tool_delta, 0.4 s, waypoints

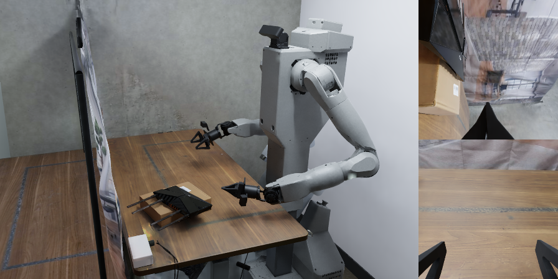R -81 751 1977, -88 34 -32, -35 -2 94, 89. L 66 775 1490, -99 -10 11, 10 -100 -1, 0. Camera 908, 0 34 94, 100 0 0

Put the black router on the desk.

R501502501 L499493497504500500500
